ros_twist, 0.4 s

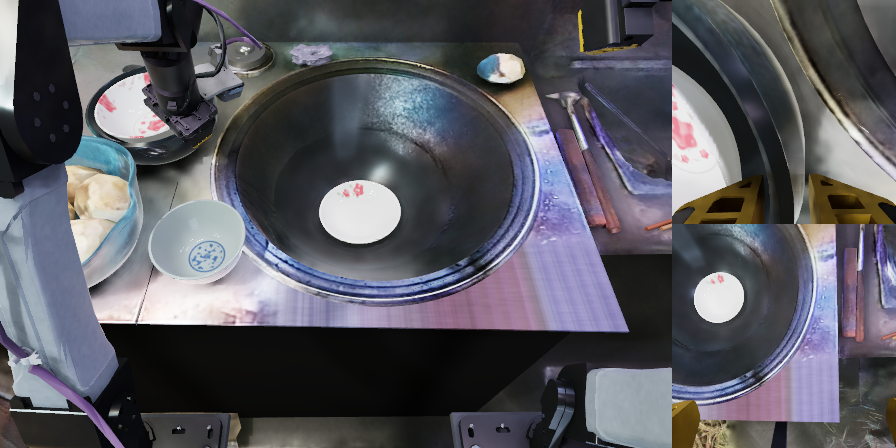R 272 -270 327, 49 1 -87, 0 -100 -1, 93. L 452 236 60, 26 17 -95, -62 -72 -30, 18. Camera -64 0 544, 57 1 -82, 0 -100 -1

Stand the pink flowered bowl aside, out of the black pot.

right_twist: {linear: {x: 0.000, y: 0.000, z: 0.000}, angular: {x: 0.00, y: 0.00, z: 0.00}}
right_gripper: {position: 0.093}
left_twist: {linear: {x: -0.014, y: -0.021, z: -0.003}, angular: {x: 0.01, y: 0.00, z: 0.04}}
left_gripper: {position: 0.000}
